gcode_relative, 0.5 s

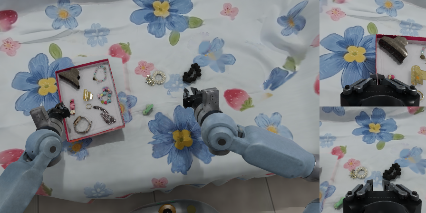R 538 -134 200, 71 8 -70, 3 -100 -9, 21. L 587 337 110, 71 4 -71, 13 -99 7, 3. Camera 178 20 1110, 32 -5 -95, -15 -99 0

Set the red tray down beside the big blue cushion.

T1 G91 G1 X0.0 Y0.5 Z-0.2 A0.0 B0.0 C0.0 S21.8
T2 G91 G1 X-4.1 Y127.1 Z-2.9 A0.2 B0.2 C3.2 S0.0
